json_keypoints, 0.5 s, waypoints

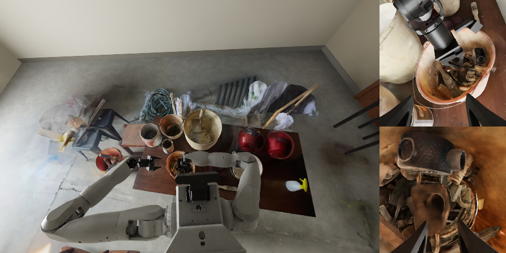R 351 89 139, -12 24 -96, -10 96 25, 35. L 359 245 316, 8 -85 -52, -90 16 -40, 60. Camera 48 35 1450, 47 -3 -88, -7 -100 0
{"right": {"points": [365.1, 60.4, 254.8, 353.5, 63.0, 132.3, 347.8, 115.5, 146.1]}, "left": {"points": [348.7, 346.4, 378.4, 322.8, 251.0, 299.5, 394.6, 238.1, 331.8]}}

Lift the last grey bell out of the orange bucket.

{"right": {"points": [357.6, 65.1, 233.5, 342.8, 83.9, 115.5, 340.7, 103.2, 120.5]}, "left": {"points": [348.8, 346.2, 378.4, 322.7, 250.8, 299.5, 395.0, 237.9, 332.0]}}
